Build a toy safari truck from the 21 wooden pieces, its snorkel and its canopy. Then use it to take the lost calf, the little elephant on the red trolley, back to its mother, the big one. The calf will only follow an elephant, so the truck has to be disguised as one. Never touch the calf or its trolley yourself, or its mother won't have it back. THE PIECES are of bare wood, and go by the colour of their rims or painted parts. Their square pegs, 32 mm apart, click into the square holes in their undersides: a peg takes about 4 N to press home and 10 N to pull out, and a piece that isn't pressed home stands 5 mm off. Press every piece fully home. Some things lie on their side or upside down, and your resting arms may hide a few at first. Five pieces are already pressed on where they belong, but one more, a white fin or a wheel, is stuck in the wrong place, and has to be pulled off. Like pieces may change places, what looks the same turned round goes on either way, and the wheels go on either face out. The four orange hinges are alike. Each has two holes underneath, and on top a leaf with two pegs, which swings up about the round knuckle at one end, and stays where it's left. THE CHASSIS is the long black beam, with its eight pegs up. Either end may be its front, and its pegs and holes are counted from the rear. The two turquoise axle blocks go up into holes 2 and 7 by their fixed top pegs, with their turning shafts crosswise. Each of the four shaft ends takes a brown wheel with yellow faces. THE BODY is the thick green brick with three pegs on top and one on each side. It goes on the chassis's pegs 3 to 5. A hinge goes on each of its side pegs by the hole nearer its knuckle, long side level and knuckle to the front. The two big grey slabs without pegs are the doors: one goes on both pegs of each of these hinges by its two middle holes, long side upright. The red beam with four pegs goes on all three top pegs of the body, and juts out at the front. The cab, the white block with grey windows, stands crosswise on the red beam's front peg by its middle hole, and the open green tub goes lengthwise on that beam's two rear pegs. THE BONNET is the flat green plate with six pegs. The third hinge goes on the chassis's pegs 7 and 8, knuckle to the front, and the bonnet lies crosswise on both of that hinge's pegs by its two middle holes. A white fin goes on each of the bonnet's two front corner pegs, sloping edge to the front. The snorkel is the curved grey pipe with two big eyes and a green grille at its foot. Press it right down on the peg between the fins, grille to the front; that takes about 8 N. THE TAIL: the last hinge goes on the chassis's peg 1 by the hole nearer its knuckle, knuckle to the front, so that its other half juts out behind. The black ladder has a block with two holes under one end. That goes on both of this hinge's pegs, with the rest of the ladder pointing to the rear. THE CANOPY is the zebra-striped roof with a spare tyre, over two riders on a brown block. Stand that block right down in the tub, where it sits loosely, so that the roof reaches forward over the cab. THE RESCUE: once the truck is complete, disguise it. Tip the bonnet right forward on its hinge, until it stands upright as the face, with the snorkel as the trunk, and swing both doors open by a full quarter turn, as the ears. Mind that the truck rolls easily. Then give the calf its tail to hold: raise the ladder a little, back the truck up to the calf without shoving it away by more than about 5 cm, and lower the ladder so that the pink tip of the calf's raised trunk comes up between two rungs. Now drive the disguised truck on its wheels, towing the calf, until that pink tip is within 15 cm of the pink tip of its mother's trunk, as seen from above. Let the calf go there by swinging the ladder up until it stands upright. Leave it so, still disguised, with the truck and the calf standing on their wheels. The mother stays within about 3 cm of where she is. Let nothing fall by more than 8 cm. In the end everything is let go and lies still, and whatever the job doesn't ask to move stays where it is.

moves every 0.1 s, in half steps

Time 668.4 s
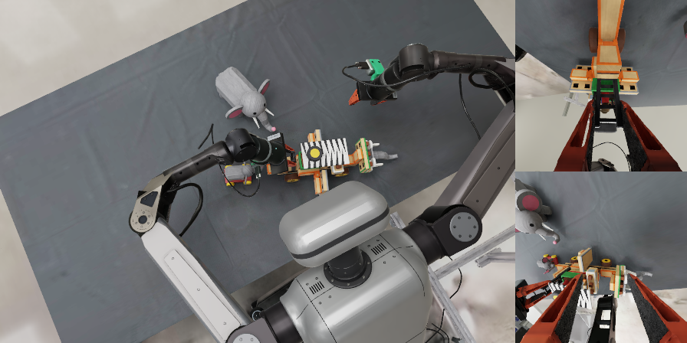C578 R574760354475597500597525508062 L528776319560580507486501599031

L513500500499502506490
L514500499498502508490
L514500499499502506490
L513500500500502504490
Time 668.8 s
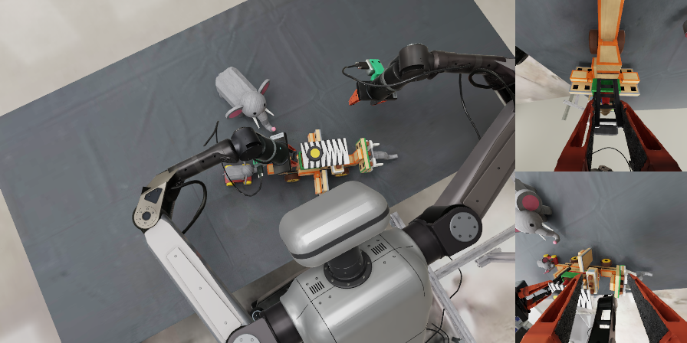C578 R574760354475597500597525508062 L529776319556583507487501599031

L513500500500500504490
L513500500499500506490
L513500498499502506490
L512500499
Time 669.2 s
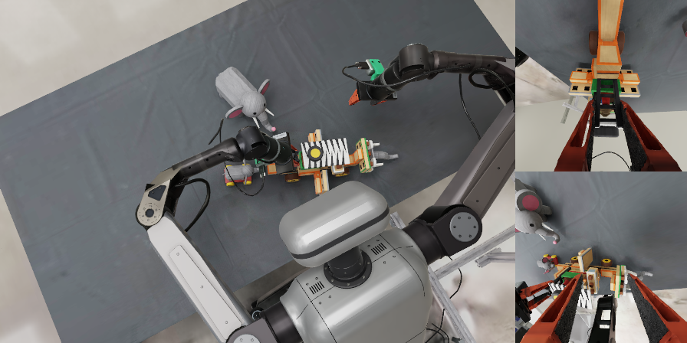C578 R574760354475597500597525508062 L530776319553585506487501599031

L511500501498502504490
L511500501500500504490
L509502500499500506490
L510500498499502506490
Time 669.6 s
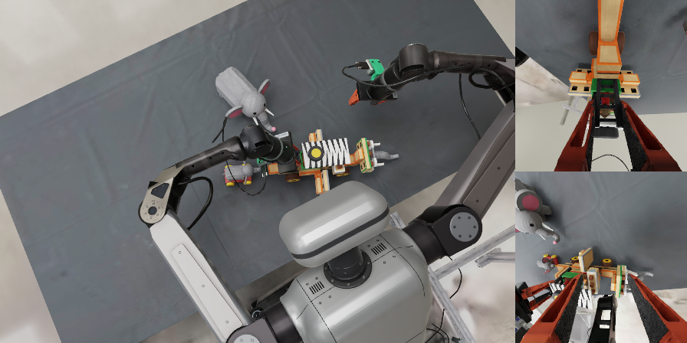C578 R574760354475597500597525508062 L531777319551586506486501599031

L510502498499502506490
L507502499
L507500499
L505500498
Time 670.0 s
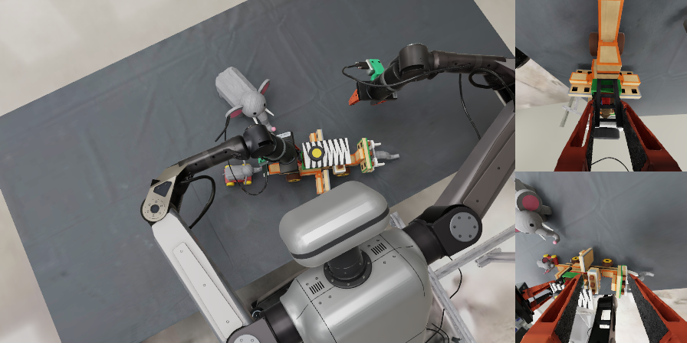C578 R574760354475597500597525508062 L532777319549587506487501599031

L505500498
L505500498
L504500497
L504500497
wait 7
L500500500499500502515
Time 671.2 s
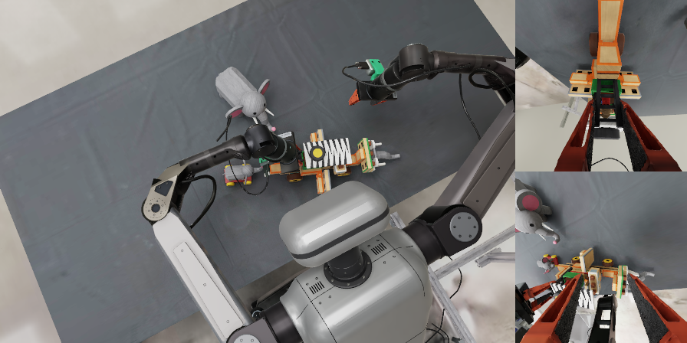C578 R574760354475597500597525508062 L532777319548587505487501599032

L500500500499500502515
L504500502501500498511
L504500502
L504500502
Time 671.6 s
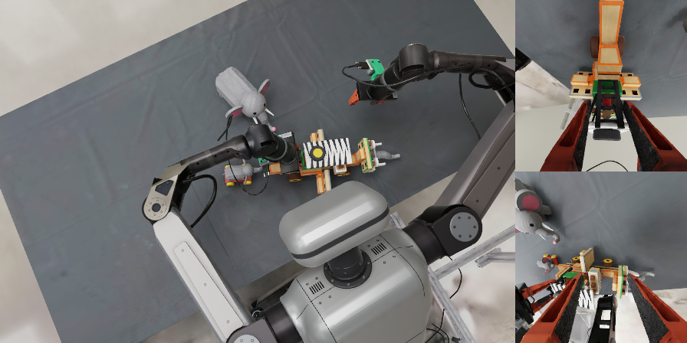C578 R574760354475597500597525508062 L532777319547588505487501599044

L504498502
L504498502
L499488502
L493478501
L487472502
L485472503
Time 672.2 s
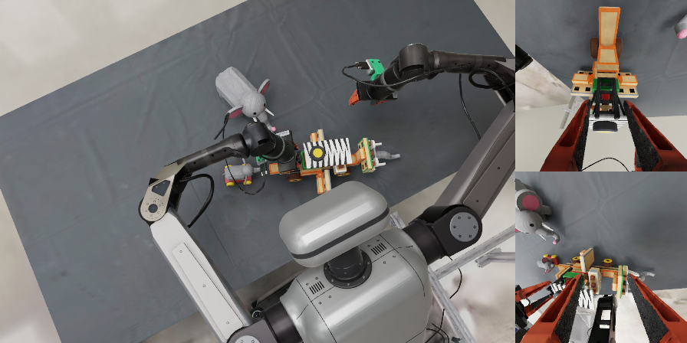C578 R574760354475597500597525508062 L530773319547588505487501599044

L488472501
L488470501
L488470501
L488470501
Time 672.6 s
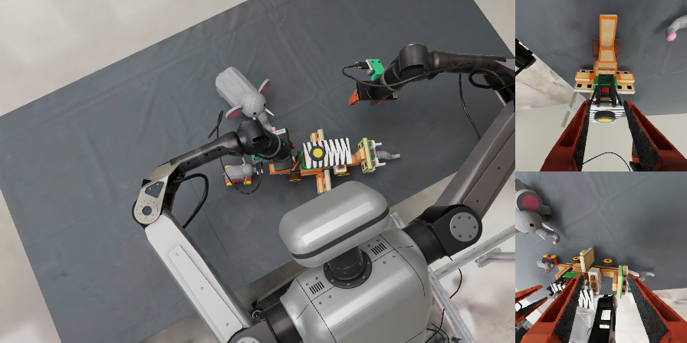C578 R574760354475597500597525508062 L527768319547588505487501599044

L492480502
L492480502
L493474501
L490468502
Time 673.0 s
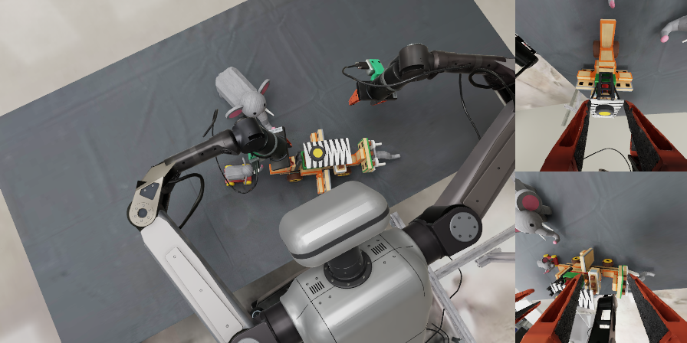C578 R574760354475597500597525508062 L525764318547588505487502599044

L487470502
L488472501
L493478501
L498476504506502501500
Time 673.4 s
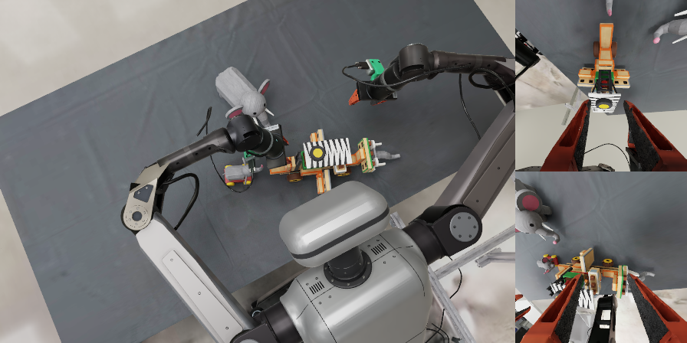C578 R574760354475597500597525508062 L523760318547588505487501599044

L504474502510504503500
L505468503512504504500
L504470502510504503500
L504482502504502500500
